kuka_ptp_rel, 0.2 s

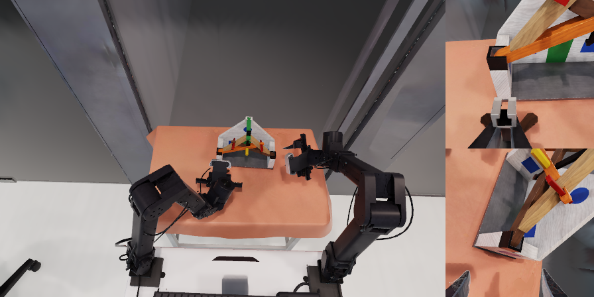R joints 0 95 53 -11 -43 -104, 388 -198 131, 43 66 -62, 71 18 69, 60. L joints -51 109 37 43 -44 -19, 347 57 77, 91 -6 -40, -8 -100 -3, 9. Camera -172 36 991, 57 2 -82, 3 -100 0

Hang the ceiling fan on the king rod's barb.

R: GRIP(60.0)
L: PTP_REL {A1 -3.33, A2 3.67, A3 5.63, A4 -2.40, A5 -3.32, A6 -1.38}
L: GRIP(0.0)
